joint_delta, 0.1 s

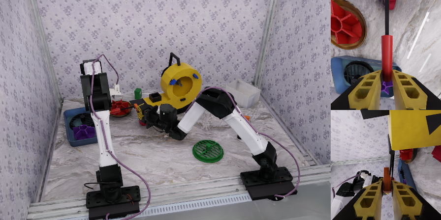R joints 53 137 75 65 15 95, 403 169 128, 78 63 3, -4 10 -99, 14. L joints 5 121 109 -78 10 79, 409 321 126, 2 -18 -98, -95 -30 3, 18. Camera -735 226 941, 80 -13 -58, -16 -99 0

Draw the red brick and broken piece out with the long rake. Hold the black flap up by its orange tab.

R496498500498492501486 L448528542492514440482
